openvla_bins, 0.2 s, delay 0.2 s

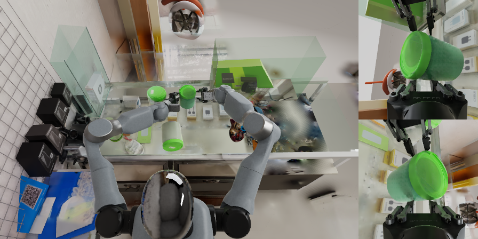R 110 -159 1416, -43 -12 90, -3 -99 -14, 31. L -5 -155 1416, 35 -39 85, 6 92 39, 30. Camera 1196, -2 -54 -84

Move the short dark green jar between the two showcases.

139 125 129 128 128 128 75 116 122 131 128 127 128 75
